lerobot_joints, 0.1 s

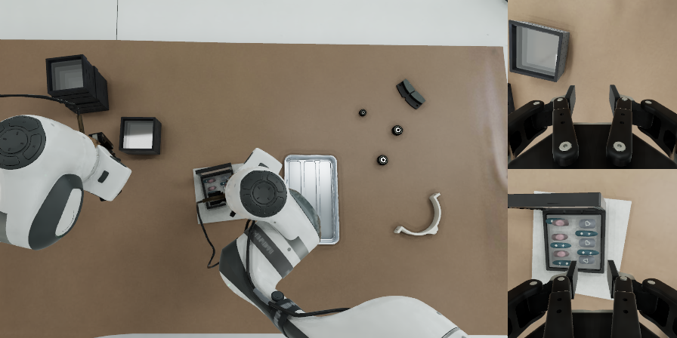R joints 31 19 9 -111 0 141 28, 492 34 77, 9 16 -98, 24 -96 -14, 34. L joints -5 -2 -12 -124 3 126 62, 534 297 150, 4 3 -100, -97 -22 -5, 44. Camera 427 7 886, 15 -3 -99, 0 -100 3
{"right_j1.pos": 31.0, "right_j2.pos": 19.1, "right_j3.pos": 9.4, "right_j4.pos": -111.4, "right_j5.pos": 0.0, "right_j6.pos": 141.2, "right_j7.pos": 27.6, "right_grip.pos": 39, "left_j1.pos": -5.1, "left_j2.pos": -1.7, "left_j3.pos": -11.6, "left_j4.pos": -123.8, "left_j5.pos": 2.9, "left_j6.pos": 125.7, "left_j7.pos": 62.2, "left_grip.pos": 51}

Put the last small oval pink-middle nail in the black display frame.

{"right_j1.pos": 38.4, "right_j2.pos": 21.9, "right_j3.pos": 4.7, "right_j4.pos": -109.4, "right_j5.pos": -13.1, "right_j6.pos": 146.5, "right_j7.pos": 39.8, "right_grip.pos": 39, "left_j1.pos": -4.9, "left_j2.pos": -2.8, "left_j3.pos": -11.3, "left_j4.pos": -124.9, "left_j5.pos": 0.8, "left_j6.pos": 125.6, "left_j7.pos": 63.4, "left_grip.pos": 50}
